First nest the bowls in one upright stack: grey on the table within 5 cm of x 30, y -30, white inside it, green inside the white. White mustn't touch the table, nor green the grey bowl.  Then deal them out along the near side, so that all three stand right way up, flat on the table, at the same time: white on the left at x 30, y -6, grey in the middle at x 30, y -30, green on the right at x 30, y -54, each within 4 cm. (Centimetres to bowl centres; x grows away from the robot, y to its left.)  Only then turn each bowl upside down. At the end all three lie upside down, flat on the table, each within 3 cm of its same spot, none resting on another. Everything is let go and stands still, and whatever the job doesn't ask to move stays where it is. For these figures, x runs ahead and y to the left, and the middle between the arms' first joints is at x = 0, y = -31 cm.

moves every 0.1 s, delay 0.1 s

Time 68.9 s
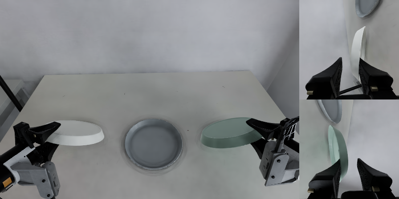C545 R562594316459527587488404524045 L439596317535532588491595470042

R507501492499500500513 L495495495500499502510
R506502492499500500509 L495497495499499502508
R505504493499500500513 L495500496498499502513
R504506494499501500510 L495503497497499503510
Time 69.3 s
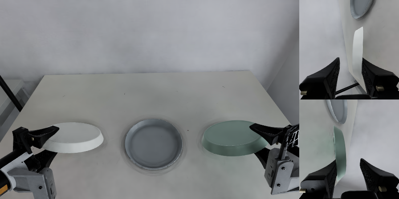C545 R564598312460533585485406529061 L438599314535538586488592463056

R503507496498500500514 L494505499496498503514
R503510498496500499509 L494506500496498504510
R503512500495501498512 L494507502496497504513
R504514501494501498509 L496507503497498504509
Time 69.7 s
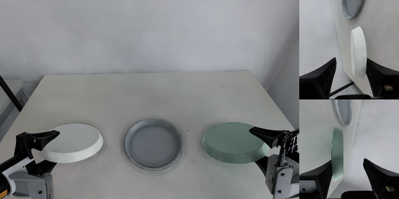C545 R564602311460538583481408533078 L437604312532548582485588455074

R503515502494501498508 L496508504497498503510
R502514503495501498500 L495507506497498503507
R502513504496501498500 L495506508496497503505
R502512505496502498500 L495504509496497503500
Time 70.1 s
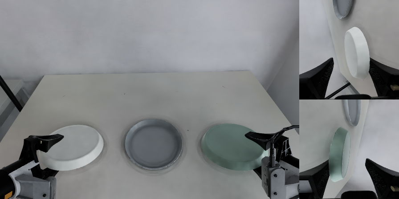C545 R564609310461548579478412543086 L438610310530556577480583447085

R502511506496501498505 L495503511496497503500
R502511506496501498505 L494502513497497503500
R505505501 L495503513497497503500
R508497497500501499500 L495503514496497503500
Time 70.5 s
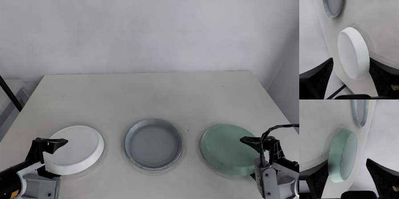C545 R564614309462555575476416549090 L438615310528565571478576439085

R510494493500501499500 L492497508500498503500
R509494489499500499500 L489490502503498502500
R509496487498501499500 L490487496505499501500
R509498486497501499500 L493488492505501501500
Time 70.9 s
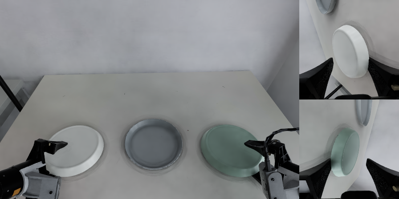C545 R567614305464558573473418551090 L435617309524568569478573435085

R506488492504501494500 L496491488504501500500
R503478497511501490500 L497493487502501500500
R501471501516501488500 L498483493509501505500
R501469502517502488500 L498472500516501510500
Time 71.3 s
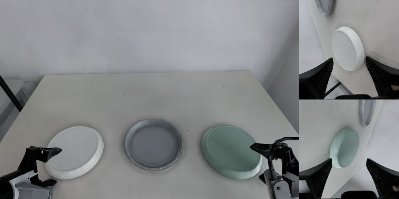C545 R569609303470556577463418544090 L434616304524568570477574436085

R501468502518502488500 L498465505521501513500
R501467503518502488500 L499461507522500513500
R501465503518501488500 L507468513516501505500
R502464503518501488500 L514475519509501496500
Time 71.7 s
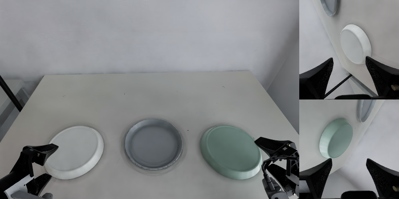C545 R568599303479544587447420527090 L436607304521555581464581454085

R503474503513502493500 L516481525502498490491
R504483504507503498500 L515482530498495488491
R506490505504503500500 L518483533494491487487
R507492505502504502500 L522483535492488486491
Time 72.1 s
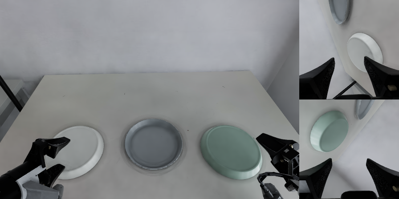C545 R567595303480537591440422519090 L445605310529556578472583451073

R508493505502504502500 L523483534490484487489
R508493505502504502500 L524483532488482488493
R508493505502504501500 L523484529487482489491
R506494504502503501500 L523484526487482489493
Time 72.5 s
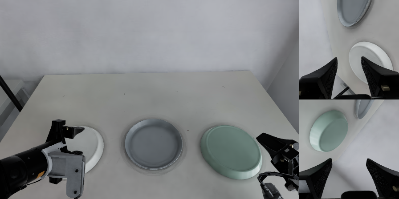C545 R568594303481536591441421519090 L453604318523566572492575434060

R505496503 L522485523487483490492
R503499502 L522486520487484491495
L521486519487485491493
L520486519488485492495
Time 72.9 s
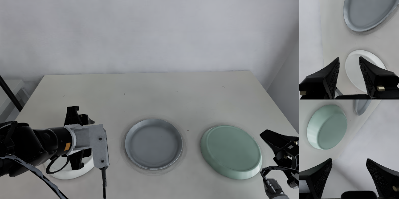C545 R569593304482535592443420519090 L459605323514578561514559421051

L520486519489485492493
L520486518489486491495
L519486517489486490494
L519486517488486490500
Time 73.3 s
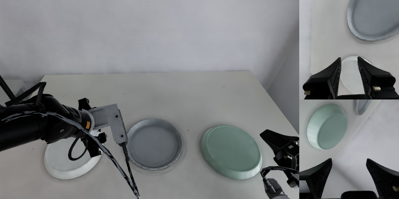C545 R569593304483535592442421519090 L465607327510588547533542415043

L518487517488486490494
L517487517488487490500
L515487516488487490494
L515487516488487489500
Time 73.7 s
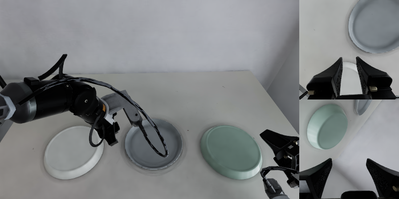C545 R569593304483535592442421519090 L471610330511595530550521416035

L515487515487487489494
L516487514487487488500
L516487513486488487495
L516486513486489487500
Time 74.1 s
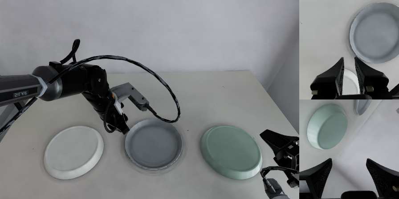C545 R569593304483535592442421519090 L476614334516598513564499423029

L515485512487491487495
L514483510489493488500
L512480507492495489500
L509476504496497491500
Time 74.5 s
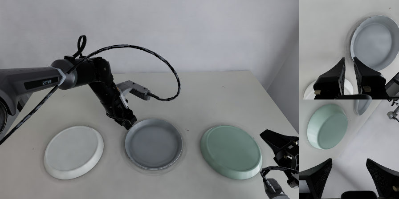C545 R569593304483535592442421519090 L480618337524597498572481433024

L508474503497498492500
L509474504497498491500
L510475504497498491500
L510475504496498490500
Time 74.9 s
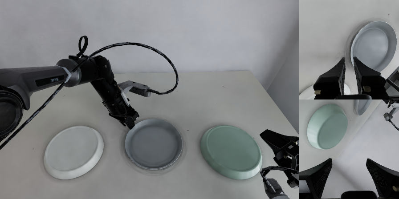C545 R569593304482535592442421519090 L482620339529595492574473438024

L510474504496498490500
L508471502499499492500
L506469500501500494500
L505467499503501495500
